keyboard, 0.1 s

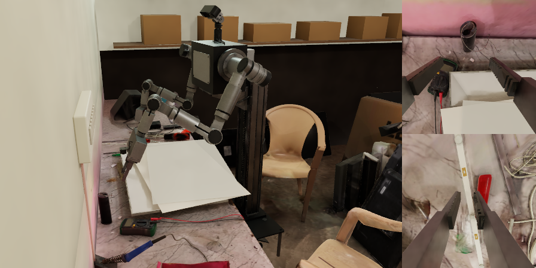R -389 766 2119, -18 98 -3, 16 5 99, 18. L -306 632 1265, -41 90 -10, -24 0 97, 62. Base. Camera 843, 0 34 94, 100 0 0

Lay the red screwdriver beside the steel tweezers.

R> d6 r2 w7 e1 x2
